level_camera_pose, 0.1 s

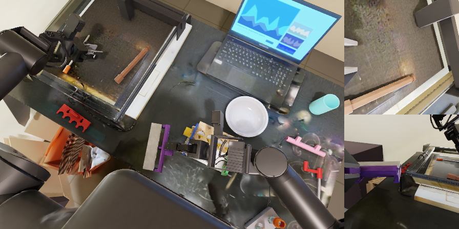R -5 705 92, -88 43 18, 44 90 -2, 8. L -310 761 489, 47 77 43, 64 4 -76, 32. Camera 899, 0 96 28, 100 0 0
R499676273412543518544590498008 L422690372547577543564504424032

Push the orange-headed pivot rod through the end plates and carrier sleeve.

R499676273412543518544590498000 L398700367532583545582500443033
